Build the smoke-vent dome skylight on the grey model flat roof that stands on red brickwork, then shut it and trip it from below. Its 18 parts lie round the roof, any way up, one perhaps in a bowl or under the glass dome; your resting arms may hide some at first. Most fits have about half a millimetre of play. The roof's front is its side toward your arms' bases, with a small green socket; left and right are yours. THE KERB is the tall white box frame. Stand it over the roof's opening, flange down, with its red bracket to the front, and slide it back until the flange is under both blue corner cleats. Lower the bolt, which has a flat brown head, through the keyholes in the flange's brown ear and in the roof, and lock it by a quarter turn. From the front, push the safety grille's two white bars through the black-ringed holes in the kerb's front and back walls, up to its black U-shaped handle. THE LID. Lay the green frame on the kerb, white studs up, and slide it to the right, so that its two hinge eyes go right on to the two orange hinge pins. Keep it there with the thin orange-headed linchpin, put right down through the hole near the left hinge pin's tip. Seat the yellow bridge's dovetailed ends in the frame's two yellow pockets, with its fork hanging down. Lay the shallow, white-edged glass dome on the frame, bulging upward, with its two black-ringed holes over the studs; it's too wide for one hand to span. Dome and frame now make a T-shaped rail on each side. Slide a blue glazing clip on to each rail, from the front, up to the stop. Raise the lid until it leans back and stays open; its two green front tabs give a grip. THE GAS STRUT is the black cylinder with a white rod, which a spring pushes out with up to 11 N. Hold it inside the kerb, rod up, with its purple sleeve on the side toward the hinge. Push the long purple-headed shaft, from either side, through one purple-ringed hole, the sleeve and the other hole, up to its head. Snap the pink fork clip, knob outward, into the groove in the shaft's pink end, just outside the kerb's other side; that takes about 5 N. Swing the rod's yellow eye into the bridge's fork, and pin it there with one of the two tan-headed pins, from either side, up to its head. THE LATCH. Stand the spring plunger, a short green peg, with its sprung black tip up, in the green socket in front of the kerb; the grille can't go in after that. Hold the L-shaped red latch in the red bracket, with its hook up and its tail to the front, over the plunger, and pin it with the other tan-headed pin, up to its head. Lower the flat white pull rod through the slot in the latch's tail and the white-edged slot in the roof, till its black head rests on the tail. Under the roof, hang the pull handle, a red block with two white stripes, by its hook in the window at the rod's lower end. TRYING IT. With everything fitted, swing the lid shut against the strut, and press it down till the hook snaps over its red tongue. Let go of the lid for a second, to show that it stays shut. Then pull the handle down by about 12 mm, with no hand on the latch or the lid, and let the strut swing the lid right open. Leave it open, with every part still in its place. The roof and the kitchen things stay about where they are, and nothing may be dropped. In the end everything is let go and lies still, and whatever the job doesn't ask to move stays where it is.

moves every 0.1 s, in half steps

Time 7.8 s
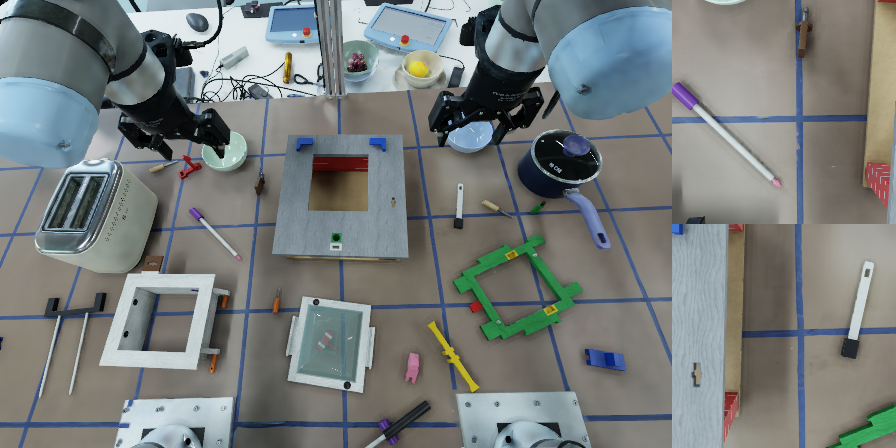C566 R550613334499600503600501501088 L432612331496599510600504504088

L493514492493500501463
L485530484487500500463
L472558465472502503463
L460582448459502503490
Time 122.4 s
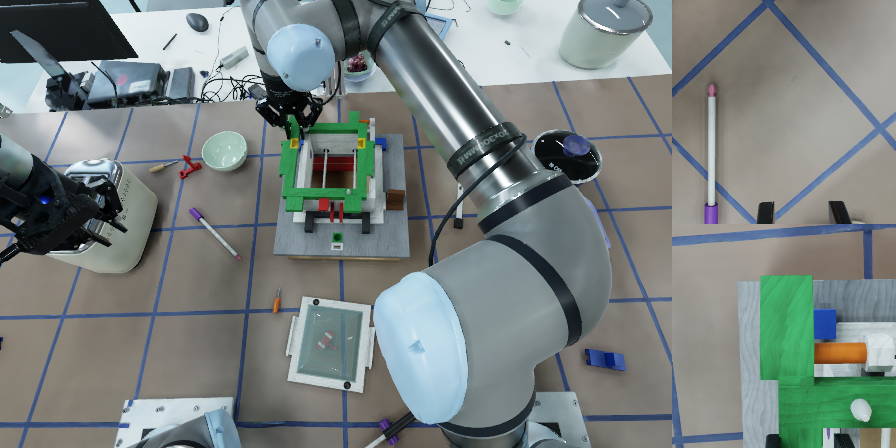C566 R470639364498600497600502496027 L399618297500600500437500423028

R532502497
R523502498
R513502500
R507502499
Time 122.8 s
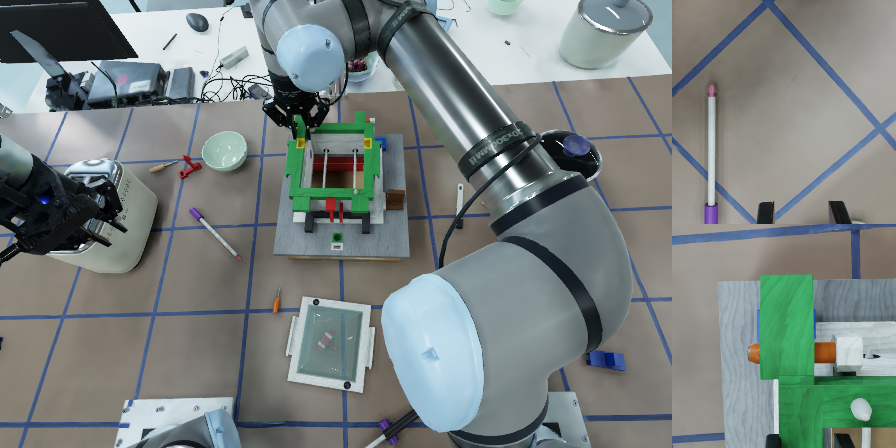C566 R474639364498600497600502496027 L399618297500600500437500423028

R504502500
hold
hold
hold
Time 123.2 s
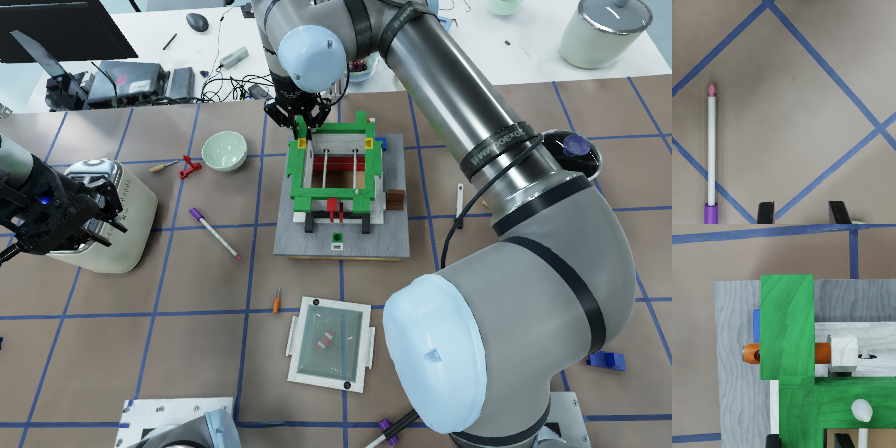C566 R474639364498600497600502496027 L399618297500600500437500423028

R502500501
R503500499
R504500500
R506498501
R506498501
R507498499
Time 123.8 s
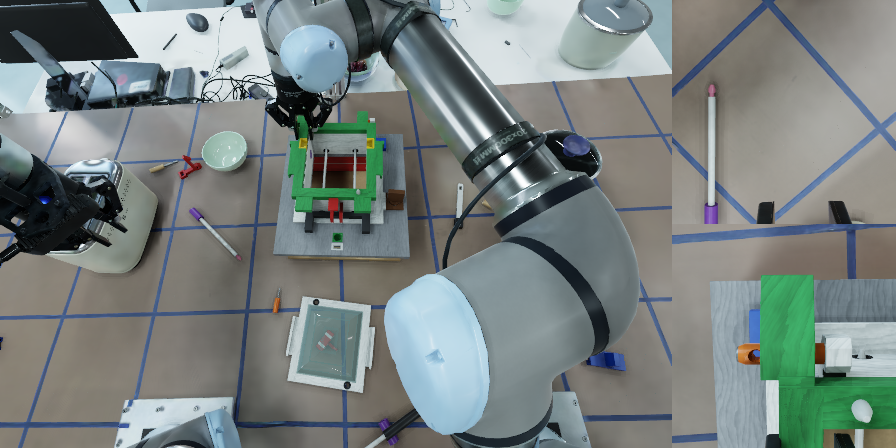C566 R475639364498600497600502496027 L399618297500600500437500423028

R507500499
R506500501
R506500501
R506500501
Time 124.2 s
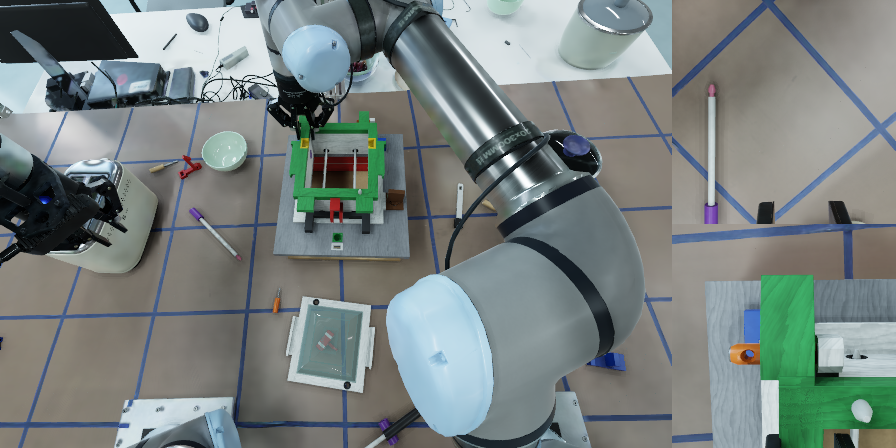C566 R476639364498600497600502496027 L399618297500600500437500423028

R507500499
R507500499
R507500499
R509500500
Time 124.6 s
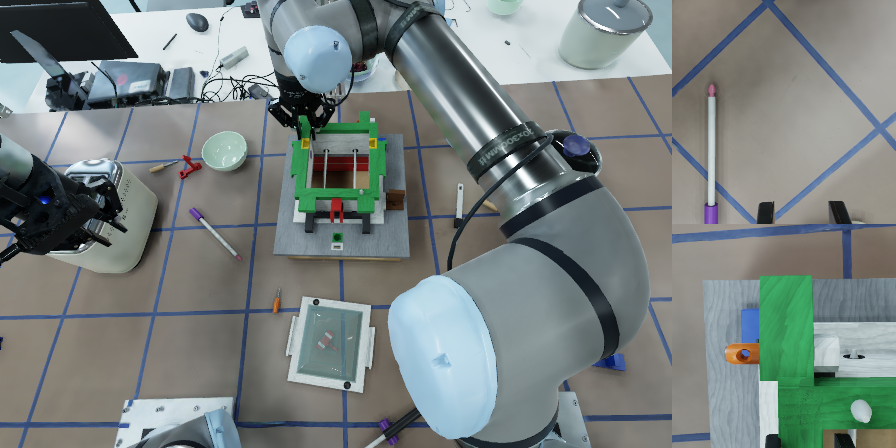C566 R476639363497600497600502496028 L399618297500600500437500423028

R500500500
hold
R497500501
hold
L482500501500494500500
R497500501 L463500498500488500500
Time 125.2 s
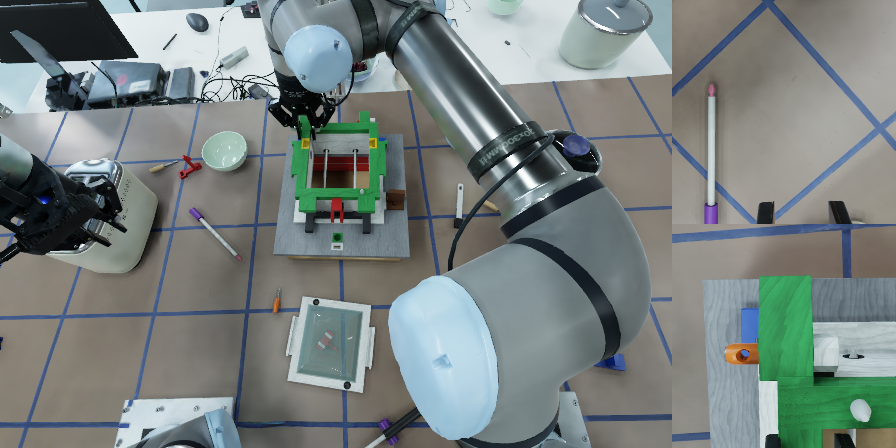C566 R476639363497600497600502496028 L398618297500600500437500422028

L427500495500478500500
L396500491499470502500
R496484500 L356500477499458502500
R493468501 L325500467499448502500
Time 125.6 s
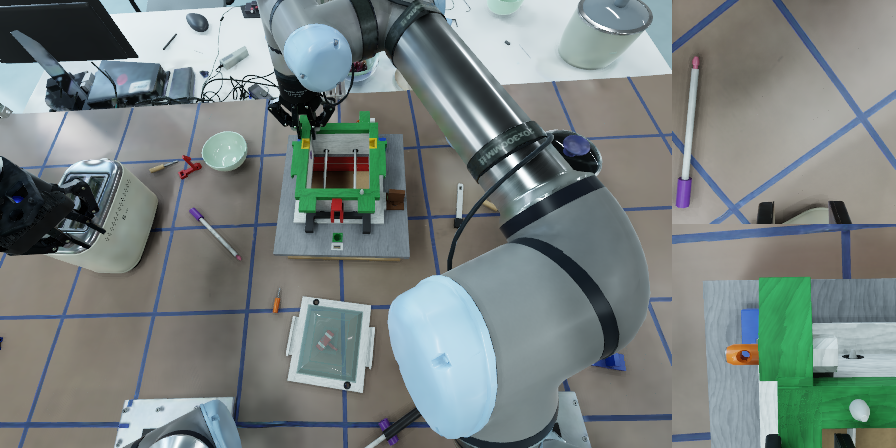C566 R476638364498600497600502496027 L387618296500600500446500416028

R488444497 L301500449500440500500
R482428492501500498500 L288500434500434500500
R456448466504500495500 L285500413500432500500
R430472441509500491500 L287500399500432500500
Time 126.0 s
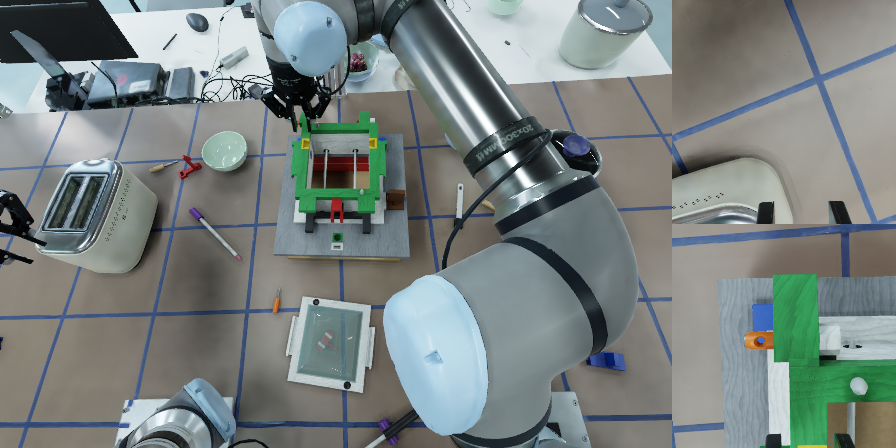C566 R474632362499600498600501496027 L362618289499600500470500404028

R402508408515502487500 L294500382500430500500
R382532379520502485500 L301500368500430500500
R376554354523504484500 L312498353500430500500
R375572336526504486500 L323498340500430500500
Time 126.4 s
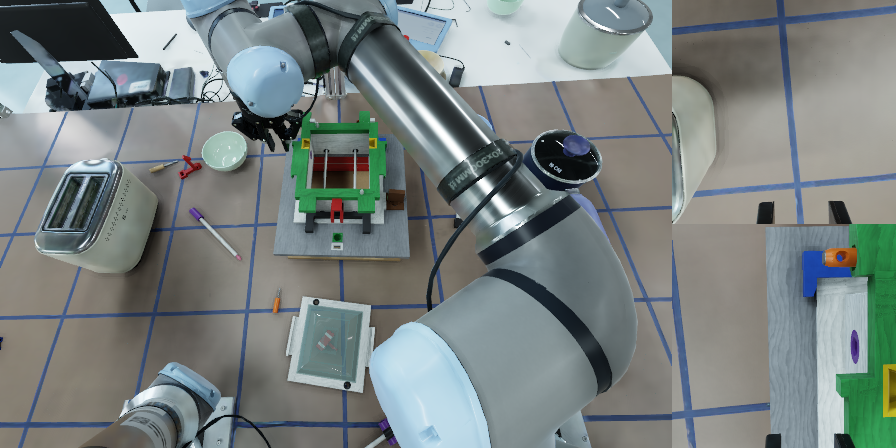C566 R461635350505600505600495495027 L338618274499600500499500400028

R385584321528504487500 L336498327500430500500
R396592311529504489500 L347500316500430500500
R414596301530504492500 L364500304500430500500
R427600296532504493500 L375500294500430500500
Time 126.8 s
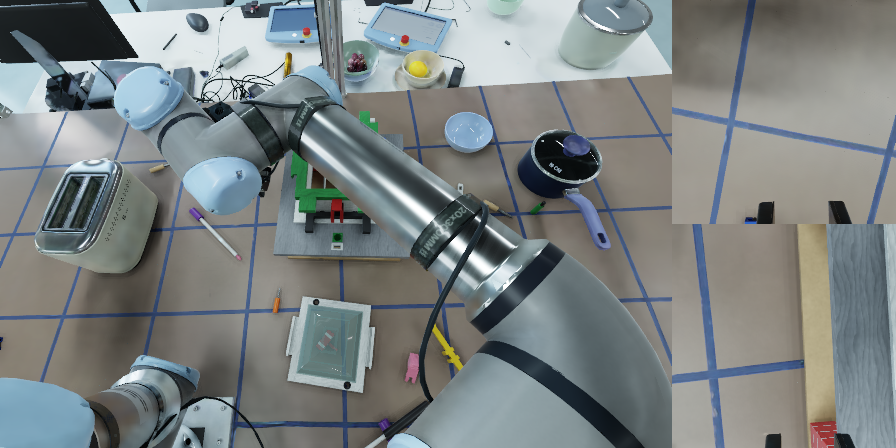C566 R449644331510598515599491493027 L321618255499600499524500403028

R447602292532504497500 L393498285500430500500
R461604290532504497500 L406498280500430500500
R480604288532504502500 L425498273500432500500
R493606287531504504500 L441498272500432500500
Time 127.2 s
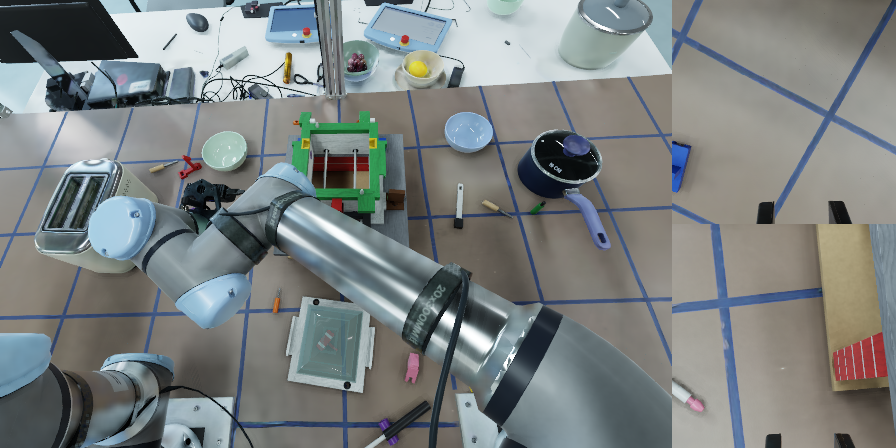C566 R442658303512595530599491489027 L307617226499600499555500416028

R510602299531502505500 L460498278500434500500
R521598309530502507500 L473498287500438500500
R530588331527502508500 L488498307500444500500
R536580347524502509500 L499498323500450500500
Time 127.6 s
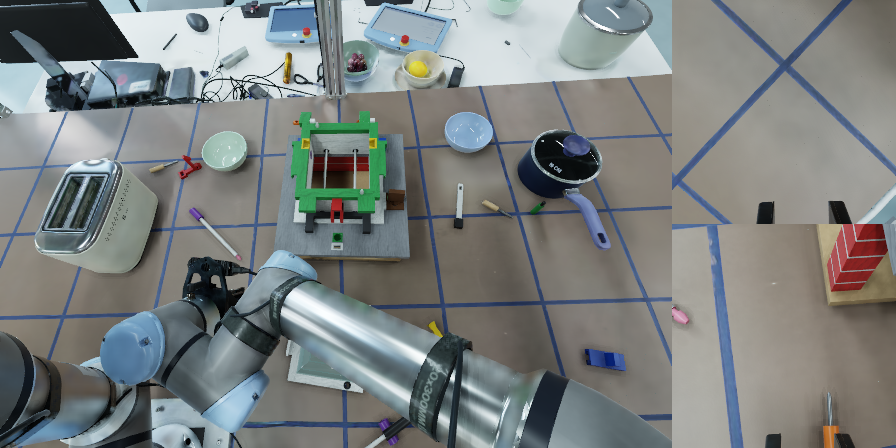C566 R444670281510591541599494487027 L303617201500600499574500433028

R538570372520502509500 L506500350500456500500
R535562391516500508500 L510500370500462500500
R530552417513500506500 L510500399500470500500
R525544437509500504500 L508500420500476500500
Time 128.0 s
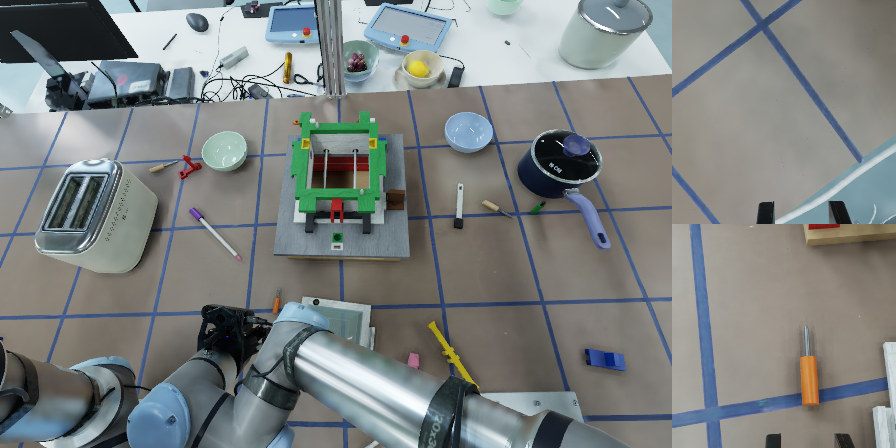C566 R447677268508588547599498487027 L304617186500600499584500445028

R517530459505500503500 L507500446500484500500
R510518474 L504500467500490500500
R507510485 L502500481
R503506493 L501500489
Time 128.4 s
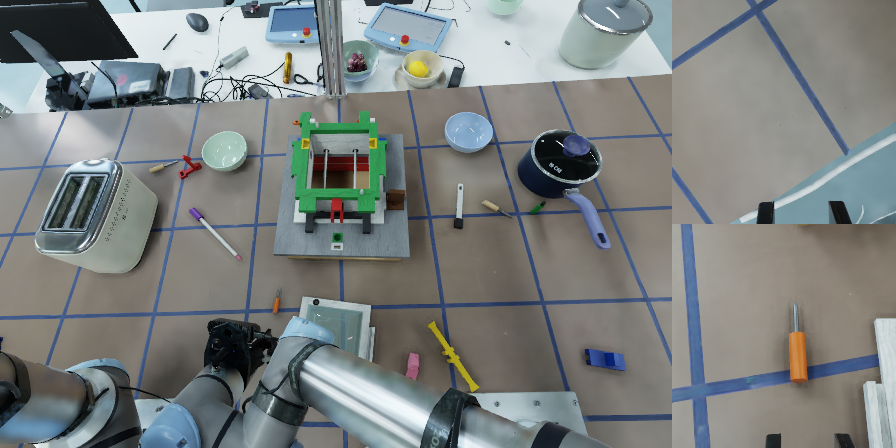C566 R449680263507587549599500487027 L305617180500600499587499451028

R503504495 L500500496
R502502496
hold
hold
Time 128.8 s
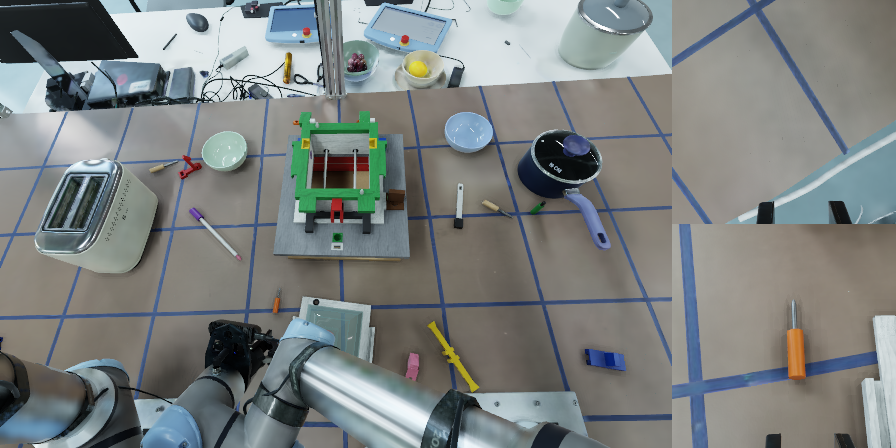C566 R450681263507587549599500487027 L305617179500600499587499451028

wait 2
R499486506
R499472513
R503484537
R503498561
R507528576
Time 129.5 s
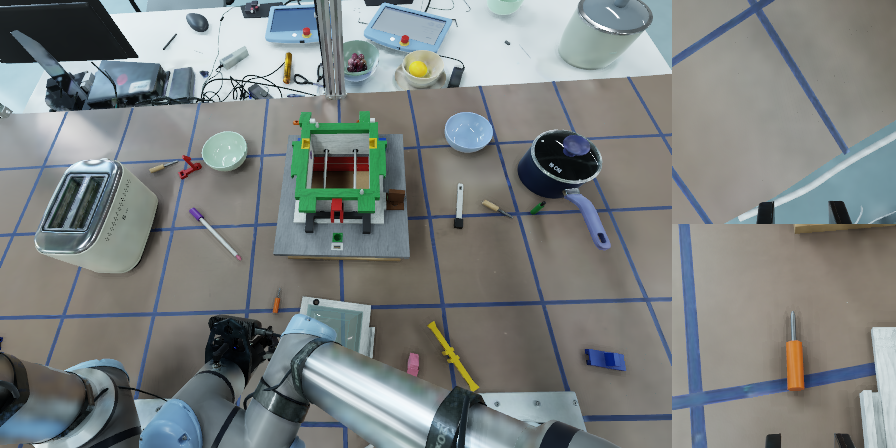C566 R450679266507587549599500487027 L305617179500600499587499451028

R508552583501498503500
R508570572
R510582560
R509582548
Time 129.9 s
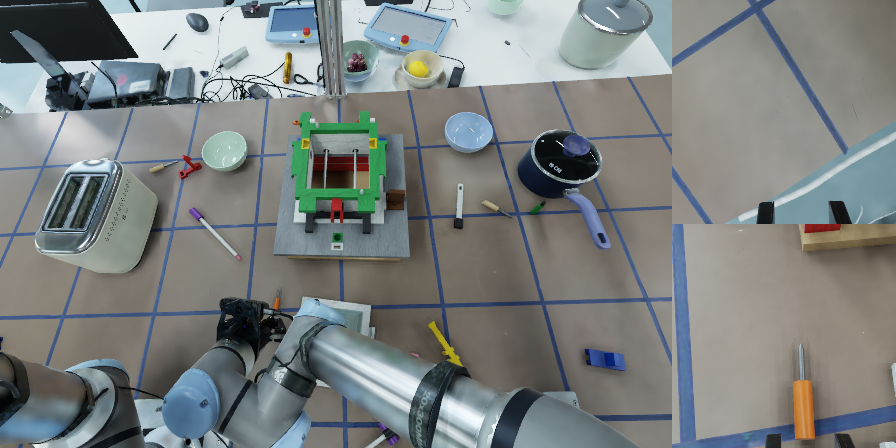C566 R451686274506587550599501487027 L305617179500600499587500451028

R509578542
R508566535
R506554529
R505538522
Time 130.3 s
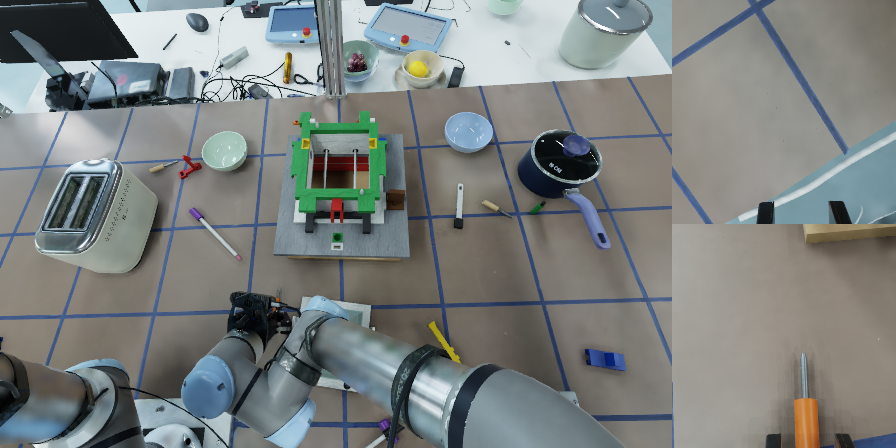C566 R451694279505587550599501488027 L305617179500600499587500451028

R502524514
R502514510
R502508505
R502506505
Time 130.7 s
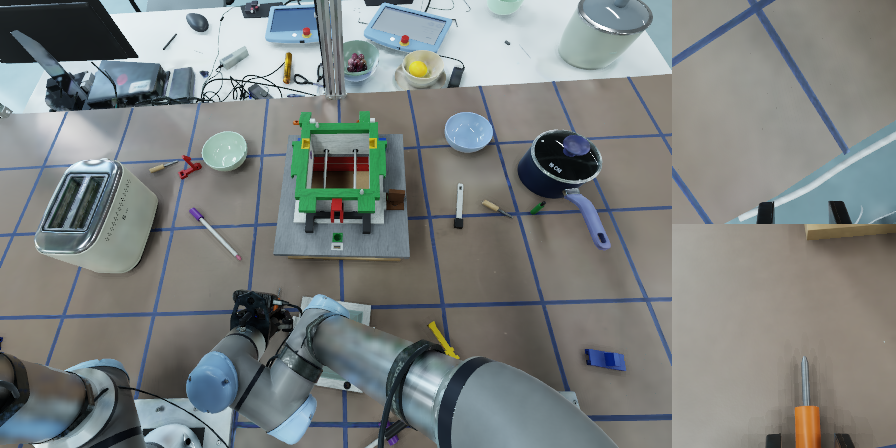C566 R452696280505587550599501488027 L305617179500600499587500451028

R501504503
R501504503
hold
hold
